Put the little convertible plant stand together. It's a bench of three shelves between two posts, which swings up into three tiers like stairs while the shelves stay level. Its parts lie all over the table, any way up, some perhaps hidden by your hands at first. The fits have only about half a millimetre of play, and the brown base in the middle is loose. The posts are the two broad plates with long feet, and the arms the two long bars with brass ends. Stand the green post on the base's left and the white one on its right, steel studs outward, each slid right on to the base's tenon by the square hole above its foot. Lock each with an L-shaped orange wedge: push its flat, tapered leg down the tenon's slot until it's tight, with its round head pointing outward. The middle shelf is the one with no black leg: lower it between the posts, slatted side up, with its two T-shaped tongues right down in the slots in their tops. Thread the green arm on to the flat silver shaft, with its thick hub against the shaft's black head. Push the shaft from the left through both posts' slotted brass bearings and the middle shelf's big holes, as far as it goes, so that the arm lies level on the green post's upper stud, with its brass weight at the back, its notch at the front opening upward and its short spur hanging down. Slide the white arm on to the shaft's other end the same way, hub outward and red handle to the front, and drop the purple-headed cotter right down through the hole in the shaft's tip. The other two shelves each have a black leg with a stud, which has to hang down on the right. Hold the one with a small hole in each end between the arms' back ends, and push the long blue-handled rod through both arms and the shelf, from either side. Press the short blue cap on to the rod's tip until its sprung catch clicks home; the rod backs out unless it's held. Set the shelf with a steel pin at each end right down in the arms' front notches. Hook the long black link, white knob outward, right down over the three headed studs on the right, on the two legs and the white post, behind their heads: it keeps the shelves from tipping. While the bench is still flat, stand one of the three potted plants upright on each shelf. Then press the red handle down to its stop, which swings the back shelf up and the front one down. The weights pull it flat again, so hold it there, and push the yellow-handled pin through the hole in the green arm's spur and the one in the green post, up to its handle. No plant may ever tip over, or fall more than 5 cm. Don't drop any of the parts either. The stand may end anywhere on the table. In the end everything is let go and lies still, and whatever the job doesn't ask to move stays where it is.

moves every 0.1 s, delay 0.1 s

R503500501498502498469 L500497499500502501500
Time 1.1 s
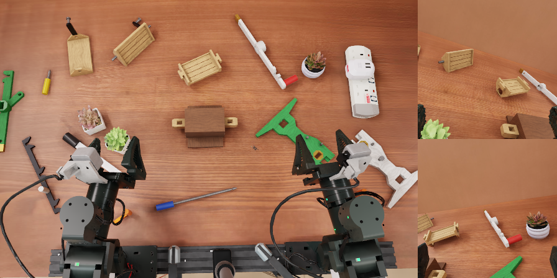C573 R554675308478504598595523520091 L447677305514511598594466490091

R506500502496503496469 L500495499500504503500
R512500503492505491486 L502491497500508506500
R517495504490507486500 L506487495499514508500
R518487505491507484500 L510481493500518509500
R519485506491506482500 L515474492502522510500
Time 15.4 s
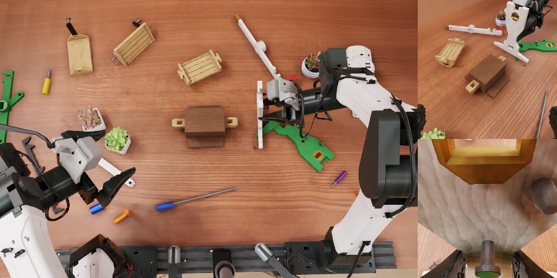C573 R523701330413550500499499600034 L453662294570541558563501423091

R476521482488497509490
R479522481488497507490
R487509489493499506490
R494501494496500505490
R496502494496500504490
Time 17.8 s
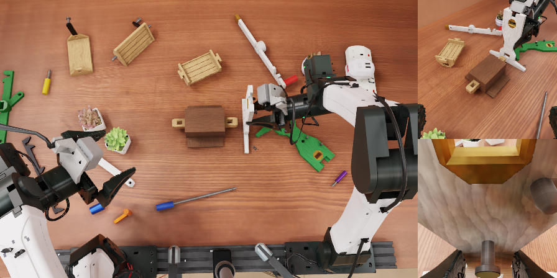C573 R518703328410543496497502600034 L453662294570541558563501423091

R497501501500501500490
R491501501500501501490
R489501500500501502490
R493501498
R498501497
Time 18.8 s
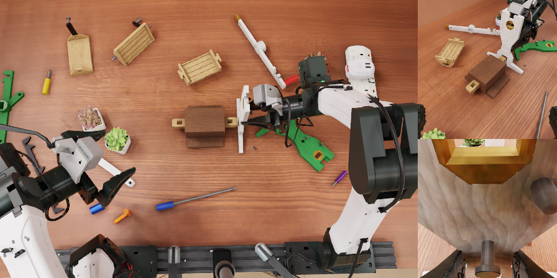C573 R515703328408540496497502600034 L453662294570541558563501423091

hold
hold
hold
hold
hold
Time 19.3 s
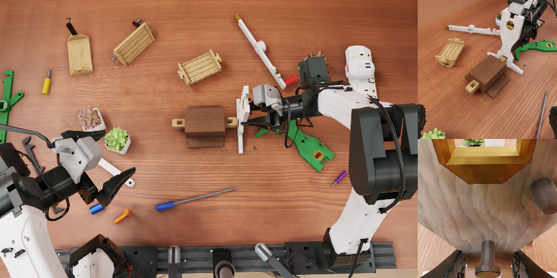C573 R514703328409540497497502600034 L453662294570541558563501423091

hold
hold
hold
R498500501
R495500501
R494500501
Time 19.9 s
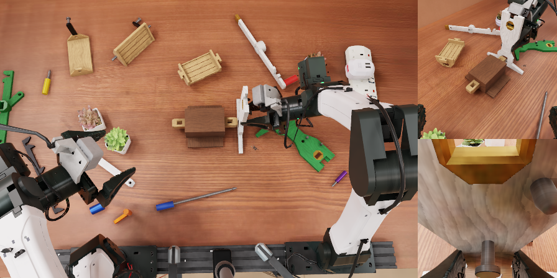C573 R514703328409541497498502600034 L453662294570541558563501423091

R492500501
R490500500
R492500499
R492500499
R491500499
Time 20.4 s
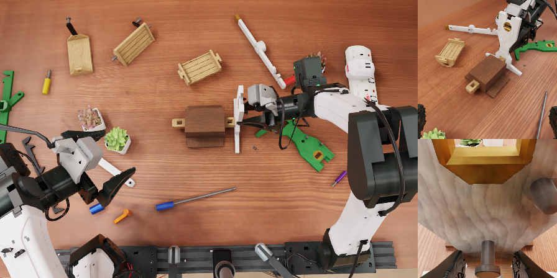C573 R512703328409542498499502600034 L453662294570541558563501423091

R491500499
R489500499
R487500499
R490500499
R492500499
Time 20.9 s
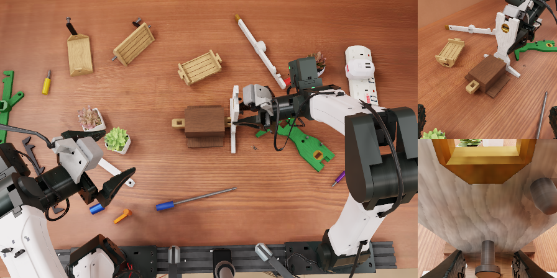C573 R509703328409542498498502600034 L453662294570541558563501423091

R491500499
R491500499
R491500499
R491500499
R492500499
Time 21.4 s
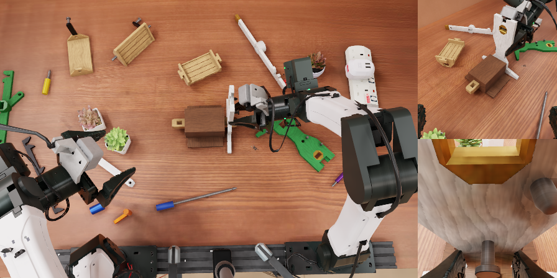C573 R507703328409542498499502600034 L453662294570541558563501423091

R494500499
R496500499
R497500499
R497500499
R498500499
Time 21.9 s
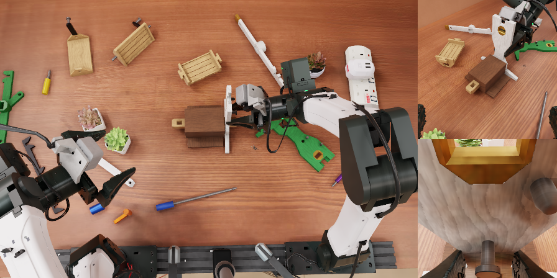C573 R505703328409542498498502600034 L453662294570541558563501423091

hold
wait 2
R499500500500499501540
R499500500500499501540
R500500500500499501540
R501500501500499501515
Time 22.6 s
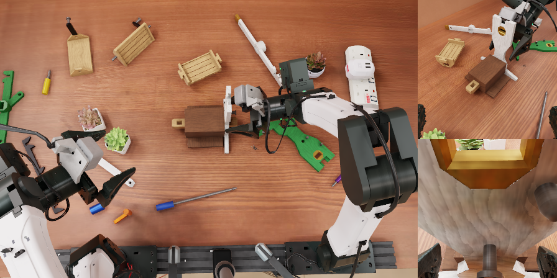C573 R505703327409542497498502600081 L453662294570541558563501423091

R501500501500500501509
hold
R501500502
R501500502
R501501502
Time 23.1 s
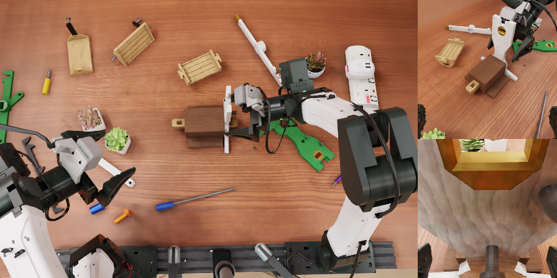C573 R505703327409541496497503600086 L453662294570541558563501423091

R503498505501501501500
R504494508
R511492509502502501500
R518489511502502500500
R530486511502503497500
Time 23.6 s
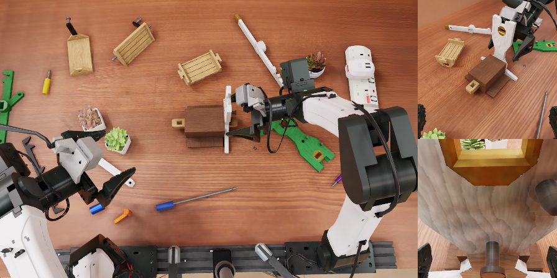C573 R507703327409541496498506600086 L453662294570541558563501423091

R536481512504503495500
R533481513505505490500
R529482514505506484500
R518485510503507480500
R511486509502507478500
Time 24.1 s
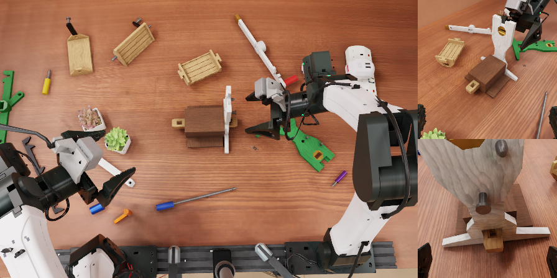C573 R519701328414552498506513599086 L453662294570541558563501423091

R512490509499509476500
R513492510496511476500
R514493510496512475500
R515492510496513475500
R516496509495513475500
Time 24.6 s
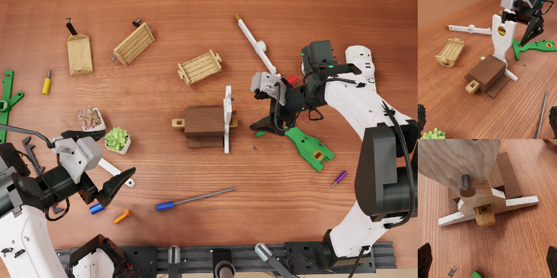C573 R523702329432573499520520596086 L453662294570541558563501423091

R516500509493513475500
R517500510494513475500
R517500510494513474500
R518502509493513474500
R518503508493513474500
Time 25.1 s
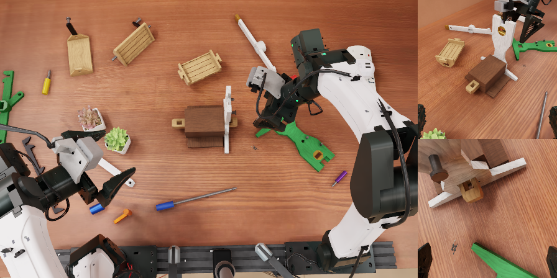C573 R528702330455589496538523590086 L453662294570541558563501423091

R519503509494513474500
R519502509494513474500
R519501509495513474500
R519501509495513474500
R519501508495513474500
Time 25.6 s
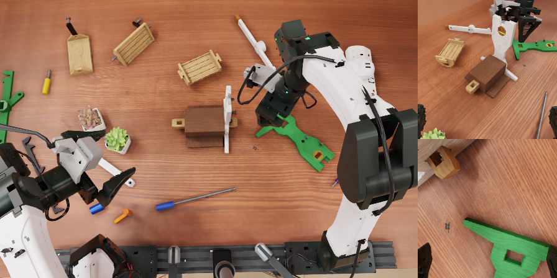C573 R534704330481597487555521581086 L453662294570541558563501423091

R519502509496512473500
R521508507496512473500
R522514506497511473500
R520517503498509478500
R517515501500506483500
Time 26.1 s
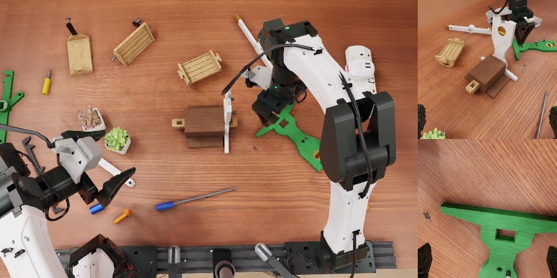C573 R540710330506597476570513570086 L453662294570541558563501423091

R513510500501504488500
R511509498501502490500
R509510496499501492500
R507501498502500494500
R505490502505500496500
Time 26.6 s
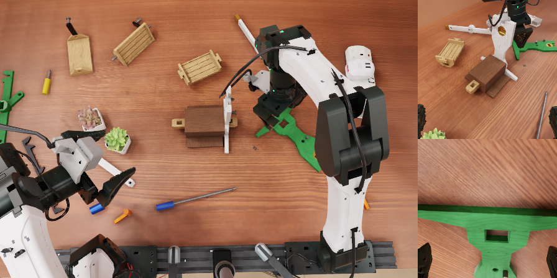C573 R543713329512596475573509567086 L453662294570541558563501423091

R505489502505500496500
R504488502505499496500
R504488502505499496500
R504488502505499496500
R504488502505499496500
R504488502505499496500
R503489502504500497500
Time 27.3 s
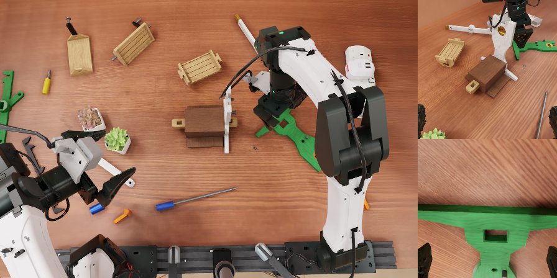C573 R543711330514596477573505568086 L453662294570541558563501423091

R502492502503500498500
R502497501
hold
hold
hold
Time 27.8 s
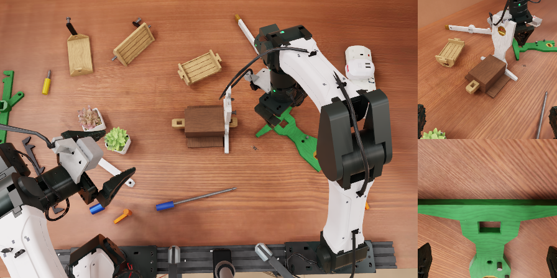C573 R544710330516596479573503568086 L453662294570541558563501423091

hold
R500503499
R501506499
R502507499
R503508499
R504508499
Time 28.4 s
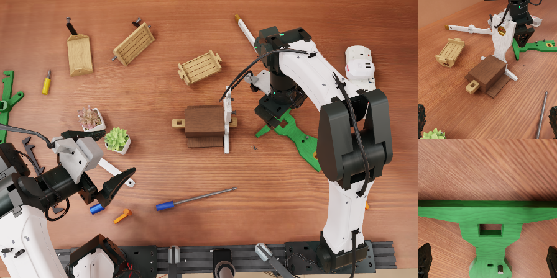C573 R544712329516596479573503568086 L453662294570541558563501423091

R505508499
R505506499
R505506500
R505507500
R505508500
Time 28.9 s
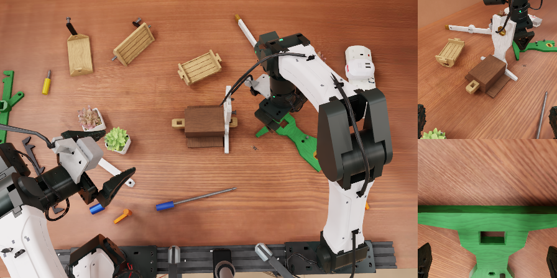C573 R544715329516596479573503568086 L453662294570541558563501423091

R505507500
R505506500
R506508500
R506509499
R505508500
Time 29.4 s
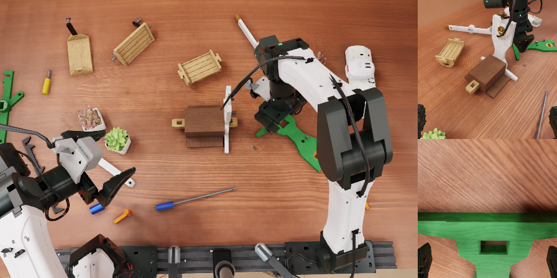C573 R545718328516597480573502568086 L453662294570541558563501423091

R505508500
R506509500
R506508499
R505506500
R505504501
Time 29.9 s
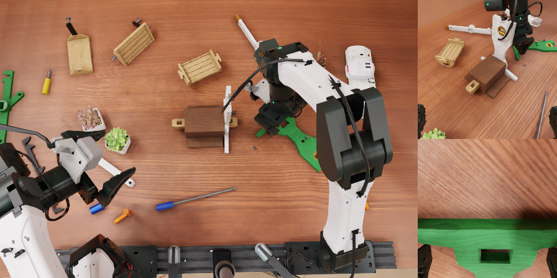C573 R545720327516597480573502568086 L453662294570541558563501423091

R505504501
R505504501
R505504501
R505504500
R503504500
R502504499
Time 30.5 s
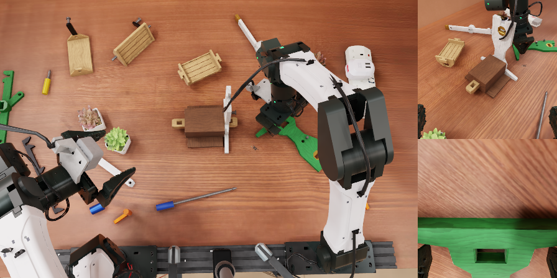C573 R546720328516597480573502568086 L453662294570541558563501423091

R501503499
R501503499
R500503499
R500503499
R500503499
R500503499
R500503499
hold
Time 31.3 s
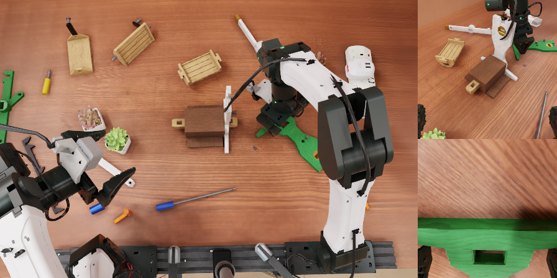C573 R546720328516597479573503569086 L453662294570541558563501423091

hold
hold
hold
R500500500500501500460
R500500500500501500460
R499500500500501500460
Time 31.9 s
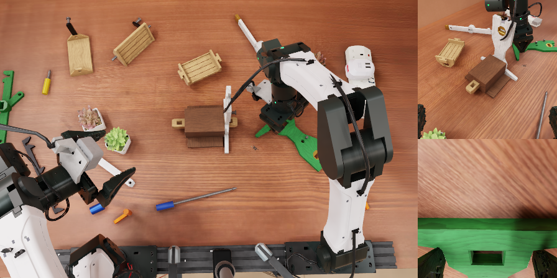C573 R546720328516597479573503568060 L453662294570541558563501423091

R500500500500501500460
R500501500500501500460
R499501500500501500460
hold
hold
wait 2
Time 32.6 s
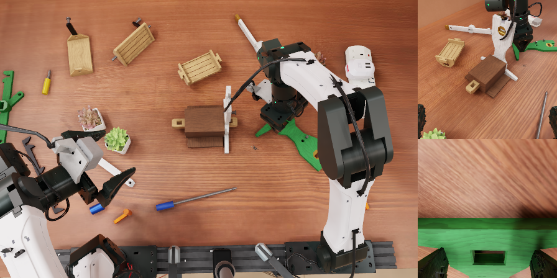C573 R546720328516597479573503568060 L453662294570541558563501423091

R499500500500499500490
R499501500
R499490500
R500480500
R500471502
R498463506502498501490
R497469510505498502490
R497476510506499502490
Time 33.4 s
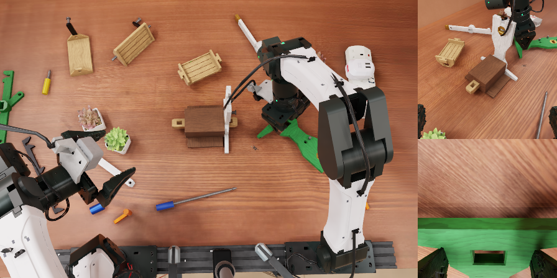C573 R547716326517595475573505568060 L453662294570541558563501423091

R497480508506499502490
R497480508506499502490
R497480508506499502490
R497480508506499502490
R498481507505499502490
R499485506504499502490
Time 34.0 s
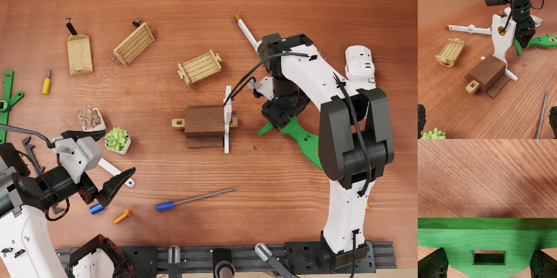C573 R546713328516596478573503568060 L453662294570541558563501423091

R499492503
hold
hold
hold
R498501500 L500500500500500500464
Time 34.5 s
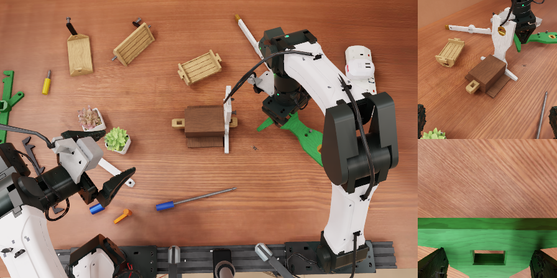C573 R546711328516597480572503569060 L453662294570541558563501423081

R496501500500499500490 L500500500500500500464
R494491500 L500500500500500500483
R494481499501498500490
R492472492503501502490
R489466484505503503490
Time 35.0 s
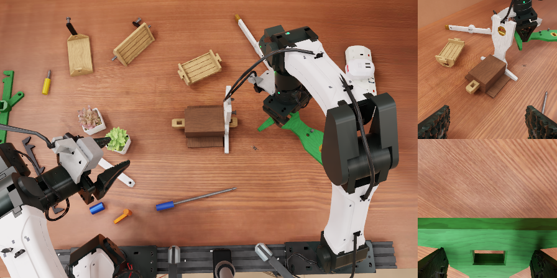C573 R545704327515597480572503569060 L453662294570541558563501423055

R488465479505505504490
R486473470506508505490
R486483462507511506490
R486490462506512505490
R480486469506514509490
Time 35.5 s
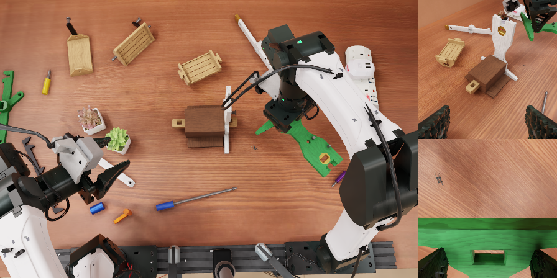C573 R542691317508599491576500564060 L453662294570541558563501423055

R475484475506516513490
R470480487504516517490
R467477496502514519490
R471482502500511516490
R467478506500510518490
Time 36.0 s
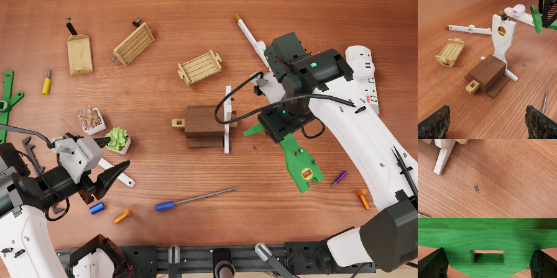C573 R532681314487599501585511551060 L453662294570541558563501423055

R464473506501510520490
R470479504500508517490
R469477503499509518490 L501500501499498497500
R465473505500510520490 L502501502499497493500
R470478505500508517490 L503502501498497492500
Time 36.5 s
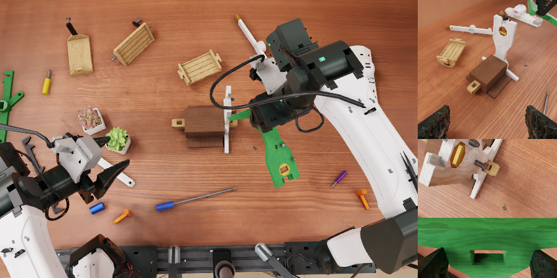C573 R524673316470595505587525543060 L452662295570541559564501423055

R468474505500508519490 L505499501497495488500
R465471506500509521490 L505495504498493486500
R470476505500507518490 L505496502496494486500
R468473503499507519490 L507497500493495483500
R466469504499508521490 L507498502494495483500
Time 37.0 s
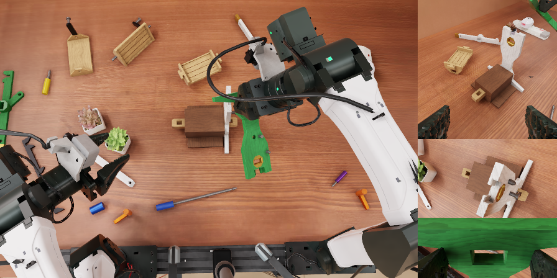C573 R514663319451586512584543535060 L452661298568532566570497429055

R470474504499507518490 L507500501495496486500
R470475500497508518490 L508500499493496484500
R467476501496509520490 L507500500493496484500
R462472502497510523490 L506502501492495484500
R462471500495510524490 L506504502491494483500
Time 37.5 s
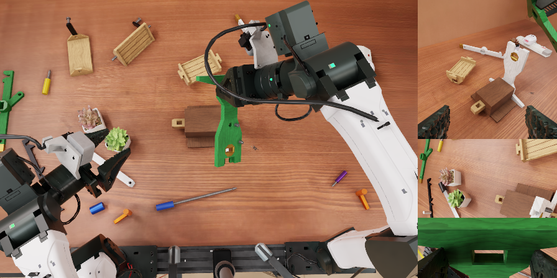C573 R504652323435573523576558530060 L453659299567524570573492433055

R473485495492507517490 L505504500491496486500
R473488496491507516490 L505505500489495485500
R470486500492508518490 L504505503492495486500
R475490499493506515490 L504505501492495488500
R476488498492507515490 L502508502489494486500
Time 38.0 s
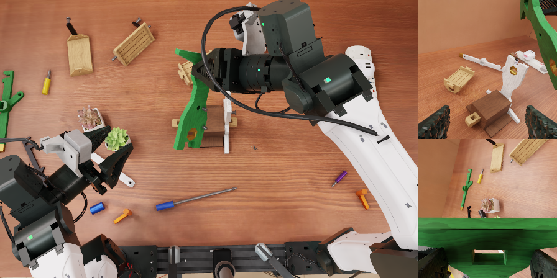C573 R493642325423555531563574524060 L454658300567516573575482436055

R473484502494508518490 L501507506491492487500
R477490501494507514490 L501507505492493489500
R478491500492508514490 L500508506491492486500
R475487504494509516490 L499507508492490485500
R479491504495508513490 L499507507492491487500
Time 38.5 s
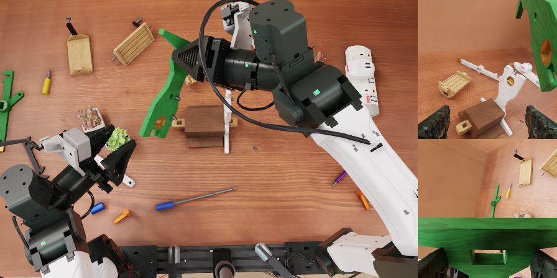C573 R483631328415536539547585522060 L456658302564509576575474440055

R476498507492509512490 L498506509491488484500
R470500513492510514490 L498504512493486482500
R464509520492509517490 L498503514493484478500
R462529527490508516490 L495504517492482474500
R469554533486505510490 L492504517492481476500
